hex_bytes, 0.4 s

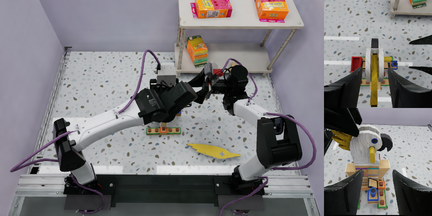R 96 724 488, -100 -1 2, 2 -5 100, 49. L 12 684 445, -1 49 87, 100 -2 2, 44. Camera 961, 0 87 49, 100 -1 0

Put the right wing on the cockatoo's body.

8439606F855178C96E6BB9C47A86458257C48477AF
